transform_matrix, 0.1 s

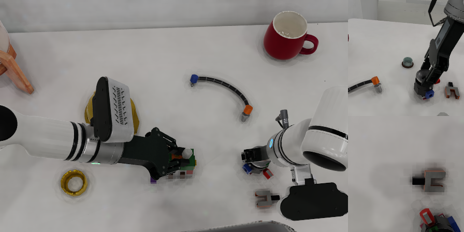R 325 -179 68, 27 -1 -96, 2 100 0, 43. L 326 -20 115, 0 -79 -62, -100 -3 4, 16. Camera 98 21 775, 43 -5 -90, -12 -99 0
right matrix: -0.963 0.023 0.268 0.325 0.022 1.000 -0.006 -0.179 -0.268 0.001 -0.963 0.068; gripper: 0.043
left matrix: 0.051 -0.999 0.002 0.326 -0.618 -0.033 -0.786 -0.020 0.785 0.039 -0.618 0.115; gripper: 0.016

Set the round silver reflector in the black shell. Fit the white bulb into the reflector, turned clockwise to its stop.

right matrix: -0.963 0.023 0.268 0.325 0.022 1.000 -0.006 -0.180 -0.268 0.000 -0.964 0.068; gripper: 0.032
left matrix: 0.073 -0.997 0.006 0.322 -0.592 -0.049 -0.805 -0.029 0.803 0.055 -0.593 0.114; gripper: 0.001
